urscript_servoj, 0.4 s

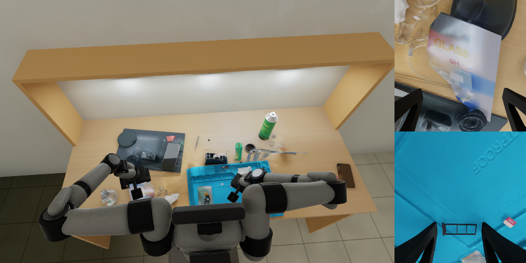R joints -54 75 -93 -124 -40 6 -51, 247 -205 15, -1 1 -100, 67 74 0, 48. L joints -68 88 -81 -117 -45 -45 -46, 275 295 133, -1 0 -100, -25 97 0, 86. Camera -142 30 1174, 55 -3 -83, -7 -100 -1
servoj([-0.9358, 1.3050, -1.6232, -2.1676, -0.6987, 0.1035, -0.8850]) # right
rq_move(119) # right
servoj([-1.1830, 1.5282, -1.4169, -2.0340, -0.7938, -0.7832, -0.8014]) # left
rq_move(11) # left

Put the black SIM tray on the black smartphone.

rq_move(146) # right
servoj([-1.1819, 1.5286, -1.4150, -2.0338, -0.7949, -0.7859, -0.8014]) # left
rq_move(9) # left
